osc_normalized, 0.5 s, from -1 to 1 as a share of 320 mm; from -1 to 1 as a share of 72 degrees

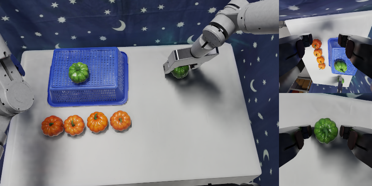R 605 -193 33, 32 3 -95, 8 -100 0, 101. L 480 439 196, -13 -5 -99, 98 -14 -12, 101. Camera 66 21 1018, 40 -3 -92, -7 -100 0

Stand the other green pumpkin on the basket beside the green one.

[0.001, 0.002, -0.003, 0.009, -0.011, -0.004, -0.53, 0.000, 0.000, 0.000, 0.000, 0.000, 0.000, -0.98]
